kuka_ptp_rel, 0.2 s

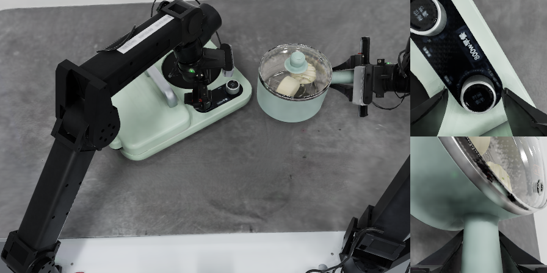R joints -25 100 63 -29 -61 -121, 395 -315 118, 50 69 -52, 70 3 71, 27. L joints -38 140 135 -77 9 53, 383 -19 76, -1 -17 -98, -100 3 0, 52. Camera -158 -13 752, 54 -1 -84, -4 -100 -1

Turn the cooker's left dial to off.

R: PTP_REL {A1 -2.48, A2 2.44, A3 -1.72, A4 0.51, A5 -0.67, A6 -4.00}
R: GRIP(0.0)
L: PTP_REL {A1 0.18, A2 0.03, A3 -0.13, A4 0.30, A5 0.19, A6 -0.11}
L: GRIP(41.5)
